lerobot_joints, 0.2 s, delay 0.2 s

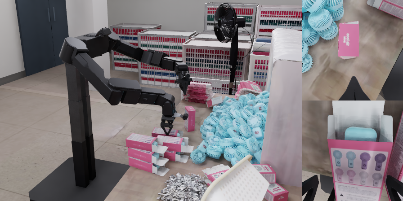R joints -63 22 83 -65 -90 -32 67, 528 -123 116, -4 18 -98, 11 -98 -18, 92. L joints 53 -43 -56 73 64 -35 -55, 533 213 213, 28 -49 -83, -85 -53 2, 0. Camera 978 -1671 866, -32 88 -34, 94 34 0
{"right_j1.pos": -63.0, "right_j2.pos": 22.1, "right_j3.pos": 82.9, "right_j4.pos": -64.6, "right_j5.pos": -90.3, "right_j6.pos": -31.8, "right_j7.pos": 67.4, "right_grip.pos": 92, "left_j1.pos": 53.5, "left_j2.pos": -42.8, "left_j3.pos": -56.3, "left_j4.pos": 72.9, "left_j5.pos": 63.8, "left_j6.pos": -35.4, "left_j7.pos": -54.8, "left_grip.pos": 0}

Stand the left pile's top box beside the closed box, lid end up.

{"right_j1.pos": -62.2, "right_j2.pos": 20.9, "right_j3.pos": 83.2, "right_j4.pos": -62.7, "right_j5.pos": -90.1, "right_j6.pos": -31.2, "right_j7.pos": 66.7, "right_grip.pos": 91, "left_j1.pos": 53.5, "left_j2.pos": -42.8, "left_j3.pos": -56.3, "left_j4.pos": 72.9, "left_j5.pos": 63.8, "left_j6.pos": -35.4, "left_j7.pos": -54.8, "left_grip.pos": 0}
